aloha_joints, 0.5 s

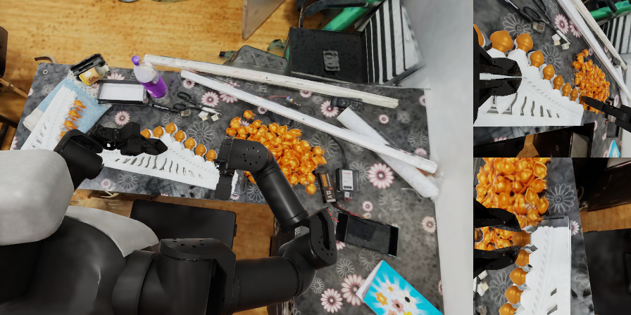R joints -14 -53 32 -111 59 -49 74, 336 -258 71, 17 -1 -99, 7 100 0, 29. L joints 0 18 -27 -113 -31 42 -65, 355 12 65, 15 -63 -76, -97 -23 0, 0. Camera 116 -305 1019, 24 4 -97, 13 -99 -1
[0.007, 0.315, -0.465, -1.981, -0.542, 0.726, -1.135, 0.00, -0.245, -0.928, 0.556, -1.932, 1.033, -0.852, 1.300, 0.31]

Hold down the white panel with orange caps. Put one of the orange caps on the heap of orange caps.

[0.006, 0.320, -0.466, -1.979, -0.547, 0.734, -1.137, 0.00, -0.262, -0.959, 0.534, -1.980, 0.944, -0.849, 1.364, 0.18]
